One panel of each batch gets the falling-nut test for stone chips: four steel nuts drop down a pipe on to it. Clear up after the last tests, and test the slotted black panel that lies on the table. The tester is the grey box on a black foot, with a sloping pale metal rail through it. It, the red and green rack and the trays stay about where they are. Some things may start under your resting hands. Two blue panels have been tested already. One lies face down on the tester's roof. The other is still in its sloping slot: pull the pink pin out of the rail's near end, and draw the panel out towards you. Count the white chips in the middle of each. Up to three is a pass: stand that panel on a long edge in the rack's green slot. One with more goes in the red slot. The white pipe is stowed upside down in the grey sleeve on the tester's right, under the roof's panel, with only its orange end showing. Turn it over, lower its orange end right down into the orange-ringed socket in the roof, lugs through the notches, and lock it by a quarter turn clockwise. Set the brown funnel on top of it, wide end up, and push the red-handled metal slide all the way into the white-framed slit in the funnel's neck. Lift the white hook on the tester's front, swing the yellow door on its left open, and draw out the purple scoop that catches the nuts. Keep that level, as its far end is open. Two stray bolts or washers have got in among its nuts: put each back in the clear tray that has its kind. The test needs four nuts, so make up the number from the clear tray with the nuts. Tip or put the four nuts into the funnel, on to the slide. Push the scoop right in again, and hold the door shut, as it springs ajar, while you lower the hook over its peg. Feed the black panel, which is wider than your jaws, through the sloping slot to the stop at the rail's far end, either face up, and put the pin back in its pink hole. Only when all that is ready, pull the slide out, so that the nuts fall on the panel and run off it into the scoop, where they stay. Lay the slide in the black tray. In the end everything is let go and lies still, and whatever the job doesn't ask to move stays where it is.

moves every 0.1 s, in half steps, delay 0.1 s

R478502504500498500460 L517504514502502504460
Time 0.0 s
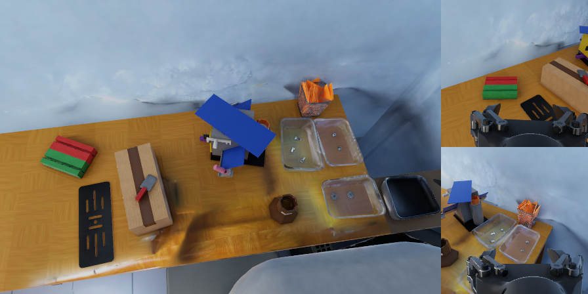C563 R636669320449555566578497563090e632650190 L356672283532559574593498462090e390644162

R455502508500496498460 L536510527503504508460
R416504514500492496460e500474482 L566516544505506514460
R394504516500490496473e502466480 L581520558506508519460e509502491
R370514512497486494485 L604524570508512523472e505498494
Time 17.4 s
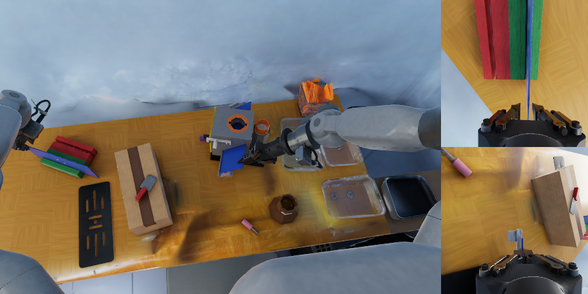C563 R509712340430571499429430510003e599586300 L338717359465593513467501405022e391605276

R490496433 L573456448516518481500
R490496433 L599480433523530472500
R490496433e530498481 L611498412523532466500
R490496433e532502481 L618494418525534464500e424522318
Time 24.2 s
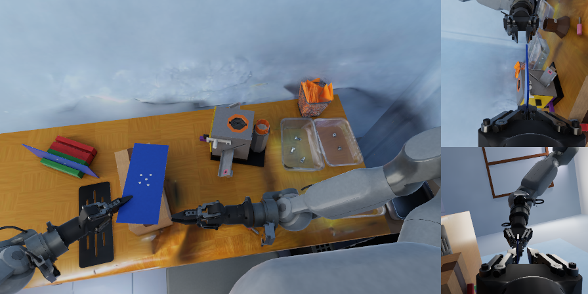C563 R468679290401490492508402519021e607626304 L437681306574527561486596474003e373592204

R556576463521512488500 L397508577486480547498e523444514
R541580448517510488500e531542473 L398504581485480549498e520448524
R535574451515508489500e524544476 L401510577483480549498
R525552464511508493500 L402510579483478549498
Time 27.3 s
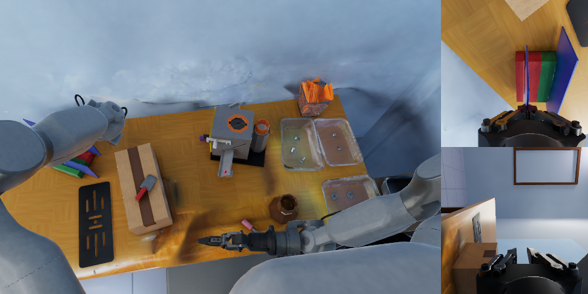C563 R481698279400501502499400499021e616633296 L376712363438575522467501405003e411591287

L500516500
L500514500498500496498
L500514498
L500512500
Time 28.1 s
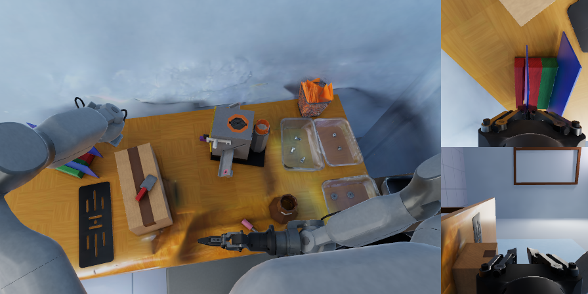C563 R481698279400501502499400499021e616633296 L376717362440577521467500405003e410594288

L502514500
L502516498
L502516498
L502516498
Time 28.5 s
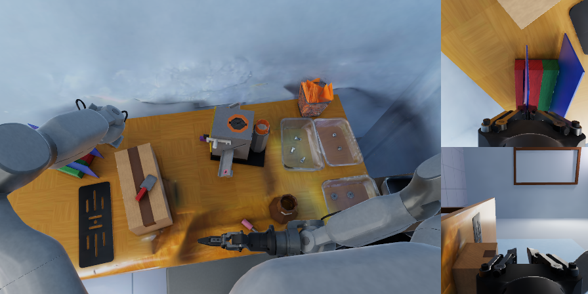C563 R481698279400501502499400499021e616633296 L376719363440577521467500405003e410596289

L502514500
L502514500
L502514500
L502516498
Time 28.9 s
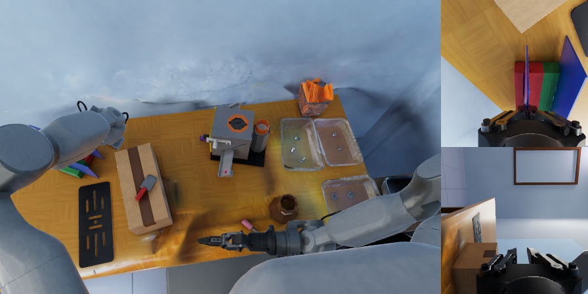C563 R481698279400501502499400499021e616633296 L376721363440577521468500405003e410597290

L504512498
L504512498
L502512500
L502512500
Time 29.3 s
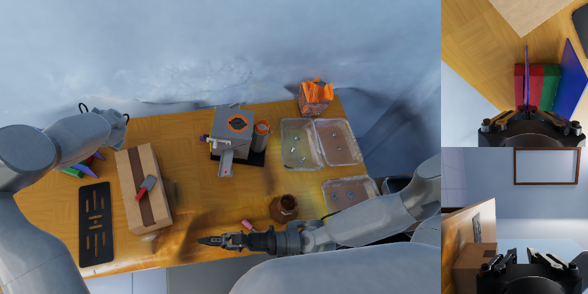C563 R481698279400501502499400499021e616633296 L376723363440577521468500405003e410599290

L504512498
L504516498
L500500500500500500498
L500500500
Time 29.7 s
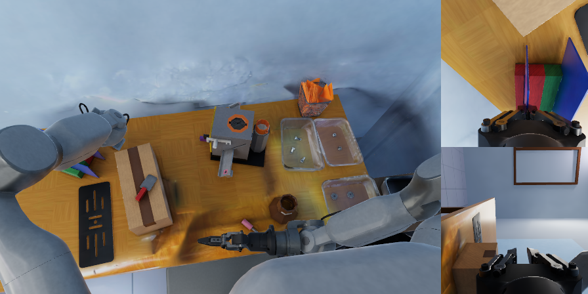C563 R481698279400501502499400499021e616633296 L375723363439577521468501405003e411599290

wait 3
L500502500500500500520
L500502500500500500520
L500502498500500500517
hold
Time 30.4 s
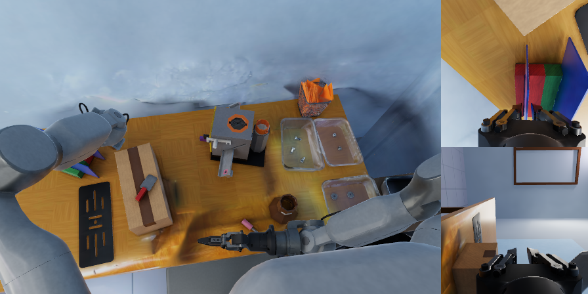C563 R481698279400501502499400499021e616633296 L375723363439577521468501405020e411599290

hold
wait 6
L514482495500500500510
L529464491500500500510
L543440470501496492507
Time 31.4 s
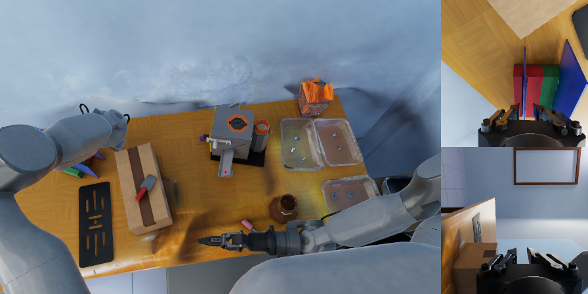C563 R481698279400501502499400499021e616633296 L377722362439577521468501405027e410597289

L551432448499490486500
L540444409499480472500
L533464381498472460500
L525490364496466453500
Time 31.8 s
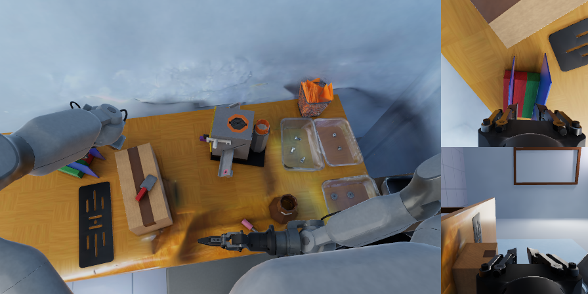C563 R481698279400501502499400499021e616633296 L385711348449585514480504402031e403586278

L530508366496468453500
L529526364496468453500
L528532366496468455500
L525558380498472460500
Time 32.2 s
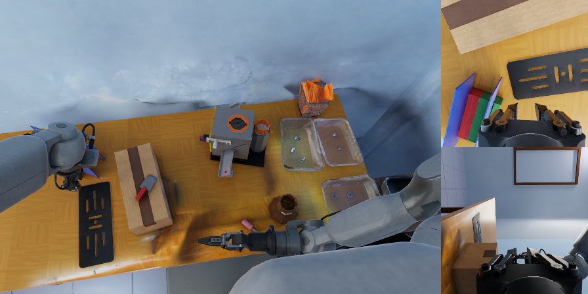C563 R481698279400501502499400499021e616633296 L389713321478597503506504400031e384585255

L524578396497474464500
L514596433496484478500
L506600474499494492500
L501578492
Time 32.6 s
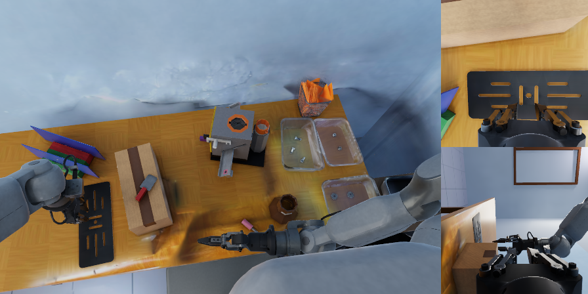C563 R481698279400501502499400499021e616633296 L393729304498600499521500402031e373596241

L498556496e498532522
L500526504e499518510
L500508504
L498498504
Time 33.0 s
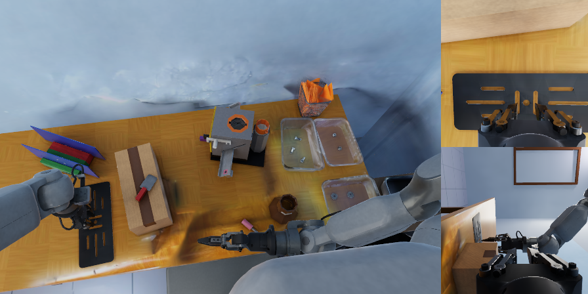C563 R481698279400501502499400499021e616633296 L393739303499600499521499402031e373601246

L498498504
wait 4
L500502500
L502506498
L504510496
L505508494
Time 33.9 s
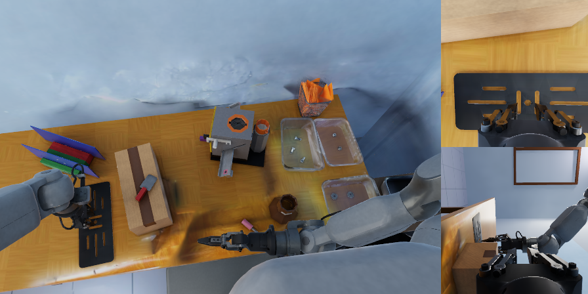C563 R481698279400501502499400499021e616633296 L393740303498600499521500402031e373602246

L504506496
L502504498
L502504498
L502504500
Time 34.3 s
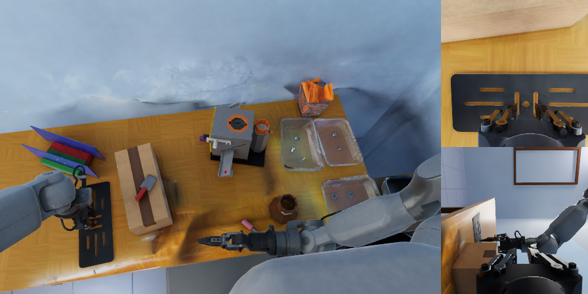C563 R481698279400501502499400499021e616633296 L394741302499600499521499402031e373602246

L502506500
L500506500
L500506498
L502506500
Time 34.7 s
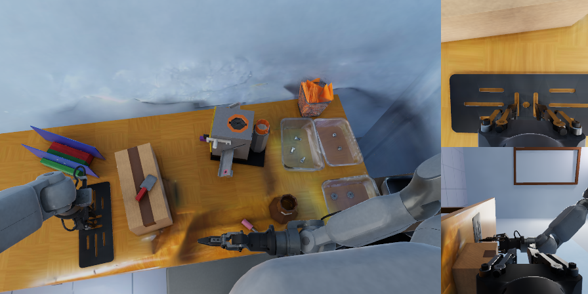C563 R481698279400501502499400499021e616633296 L394742302498600499521499402031e373603246

L502508500
L502508500
L500500500
hold
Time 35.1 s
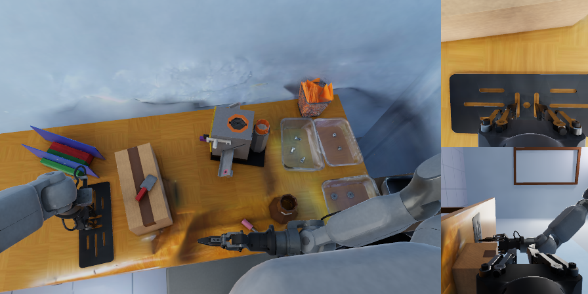C563 R481698279400501502499400499021e616633296 L394742303498600499521499402032e373603247

L500498500
hold
L500500498500498500495
L502502498500498498495
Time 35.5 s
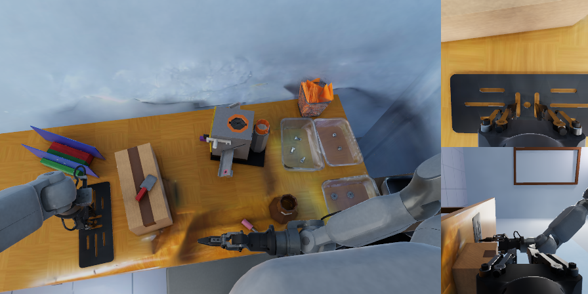C563 R481698279400501502499400499021e616633296 L393742303498600499521499402032e373603247

L502502498500500498494
L502502498500500500494
L500500498500500500494
L502500498500500500494
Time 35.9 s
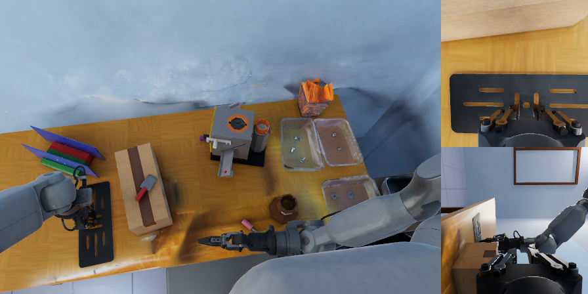C563 R481698279400501502499400499021e616633296 L393742303499600499522500402025e373603247

L502502498500500500494
L502502498500500500495
L502500498500500500495
L502500498500500500507
L502490498
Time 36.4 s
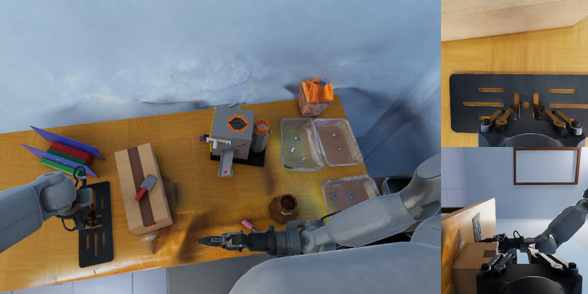C563 R481698279400501502499400499021e616633296 L393742303498600499522500402025e373603246

L502478498
L506460497
L513448493500498500500
L525432488500494498500
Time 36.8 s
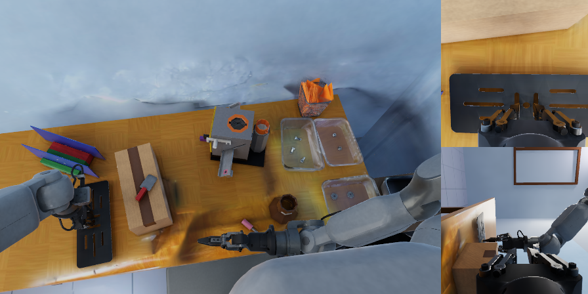C563 R481698279400501502499400499021e616633296 L394736302498600499522499403025e373600243

L534420483500492498500
L540416480502492498500
L542416480502494498500
L548420484e513452473
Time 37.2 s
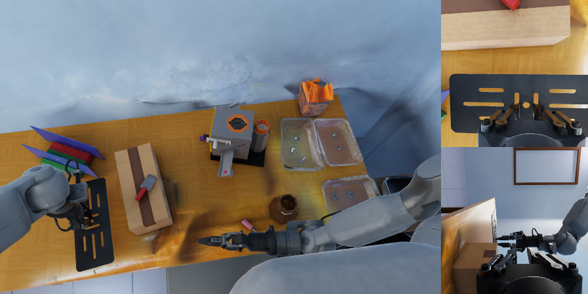C563 R481698279400501502499400499021e616633296 L400721298499600499528499404025e372595233

L553422491e521442490
L562436504500510502500
L575452515500518502500
L586466522500522500500
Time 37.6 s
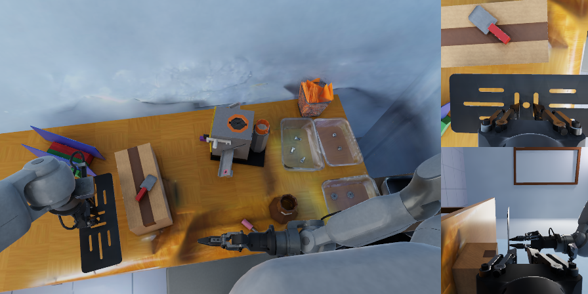C563 R481698279400501502499400499021e616633296 L411707298499600499526500403025e376586233

L588476522500522500500e546448570
L591484518500522500500e555446575
L589488514500522502500
L593494511498518500500
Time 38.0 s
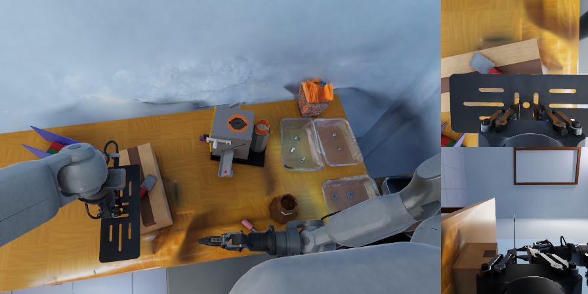C563 R481698279400501502499400499021e616633296 L429702302498600500511500401025e384577246

L595494511498518500500
L593494511500518500500e572460569
L593494511500518500500e582454564
L587492510500518502500
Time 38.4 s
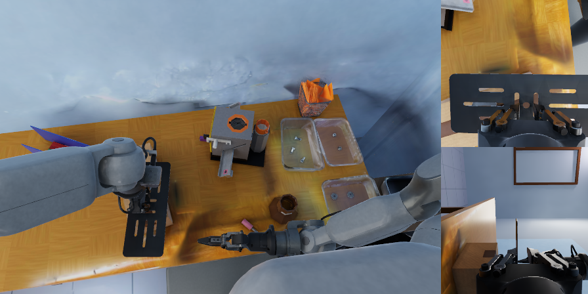C563 R481698279400501502499400499021e616633296 L448700304499600499499499400025e395572259

L587494510500518500500
L570496508500514500500e569474538
L552496507500508500500e570466525
L521496508
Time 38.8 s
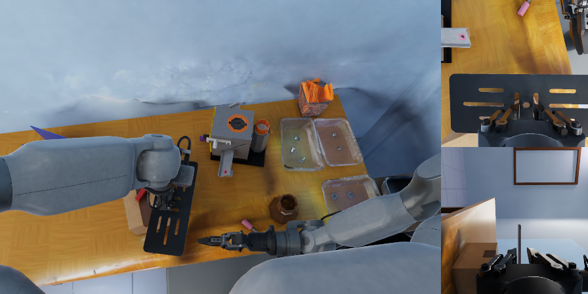C563 R481698279400501502499400499021e616633296 L464699305499600499488499401025e408567269

L504498504
hold
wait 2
R482500500
R464500501
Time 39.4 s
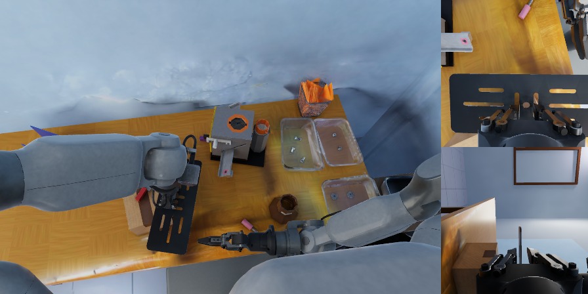C563 R480698280400501502499400499021e615634297 L465699306498600500487499401025e413565270

R450498497
R444498497500498502500
R450500495
R458502496
